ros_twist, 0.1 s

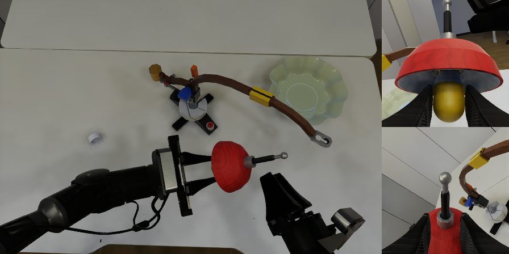R 238 -143 329, 89 45 -9, 22 -59 -78, 24. L 267 -51 276, 29 -95 -8, -93 -26 -24, 27. Camera 106 -16 863, 38 3 -93, 9 -100 0

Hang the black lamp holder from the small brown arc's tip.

right_twist: {linear: {x: 0.041, y: 0.030, z: -0.012}, angular: {x: -0.02, y: -0.01, z: -0.02}}
right_gripper: {position: 0.025}
left_twist: {linear: {x: 0.000, y: 0.000, z: 0.000}, angular: {x: 0.00, y: 0.00, z: 0.00}}
left_gripper: {position: 0.016}
